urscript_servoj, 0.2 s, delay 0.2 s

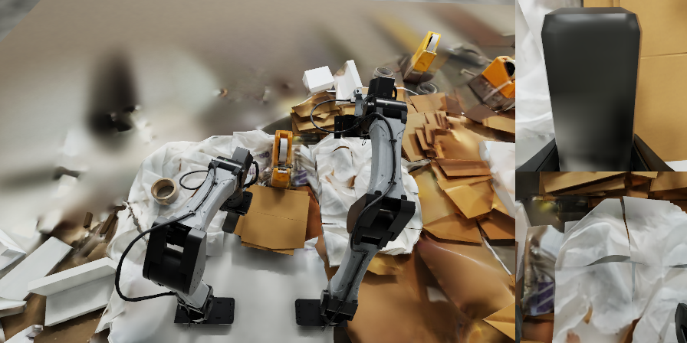R joints -10 117 129 -70 -5 -9, 489 -263 279, 52 -1 -85, -1 -100 1, 98. L joints -18 92 71 -66 0 -3, 276 100 133, 5 -2 -100, -26 -96 0, 40. Camera -93 41 916, 55 -1 -83, 2 -100 2
servoj([-0.1791, 2.0448, 2.2501, -1.2280, -0.0878, -0.1499]) # right
rq_move(0) # right
servoj([-0.3107, 1.6006, 1.2327, -1.1492, 0.0011, -0.0457]) # left
rq_move(152) # left

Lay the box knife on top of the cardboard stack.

servoj([-0.5029, 1.6956, 1.3719, -1.1868, -0.0217, -0.2894]) # left
rq_move(170) # left
